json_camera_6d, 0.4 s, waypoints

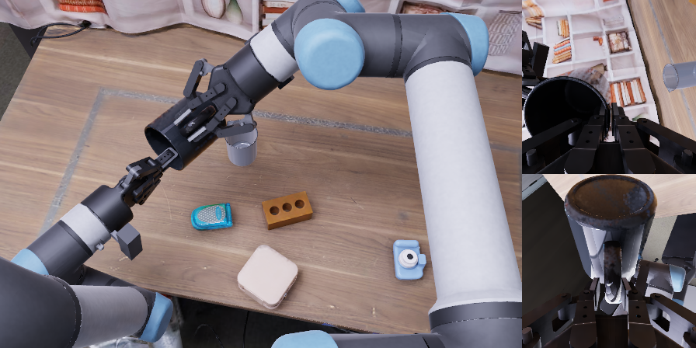R -108 -77 781, -75 54 37, 62 77 14, 25. L -164 -25 871, 65 -64 42, -16 42 89, 5. Camera 1045, 0 -45 -90
{"right": {"position": [-0.108, -0.077, 0.781], "rotation": [0.212, -0.337, 0.917, 0.624, 0.769, 0.138], "gripper": 0.025}, "left": {"position": [-0.164, -0.025, 0.871], "rotation": [0.745, 0.646, -0.168, -0.162, 0.419, 0.893], "gripper": 0.005}}

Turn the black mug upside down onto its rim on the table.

{"right": {"position": [-0.107, -0.077, 0.782], "rotation": [0.213, -0.338, 0.917, 0.624, 0.769, 0.139], "gripper": 0.011}, "left": {"position": [-0.164, -0.024, 0.871], "rotation": [0.745, 0.646, -0.168, -0.163, 0.419, 0.893], "gripper": 0.000}}
